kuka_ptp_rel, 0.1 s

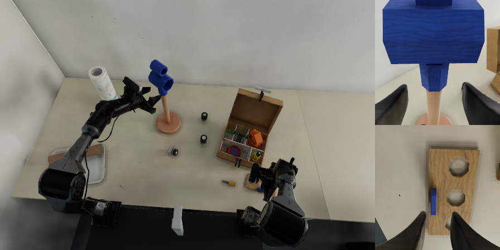R joints -24 75 -29 1 49 -98, 148 -368 75, 0 0 -100, 95 -32 0, 25. L joints -8 87 -67 -70 32 80, 425 129 317, 70 -59 -40, -64 -77 2, 56. Camera -97 -41 1021, 48 2 -88, 6 -100 1

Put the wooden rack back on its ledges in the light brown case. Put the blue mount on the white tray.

R: PTP_REL {A1 -0.10, A2 -0.02, A3 0.32, A4 -0.33, A5 -0.38, A6 -0.33}
R: GRIP(23.8)
L: GRIP(55.5)
